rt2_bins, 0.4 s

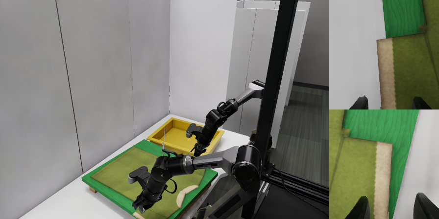R 219 -63 151, 35 -1 -93, 19 -98 8, 29. L 213 336 150, 35 -1 -94, -18 -98 -5, 29. Camera -238 874 866, 51 -74 -43, -82 -57 0

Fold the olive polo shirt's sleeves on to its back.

0 128 128 128 128 128 128 179 128 128 128 128 128 128 177
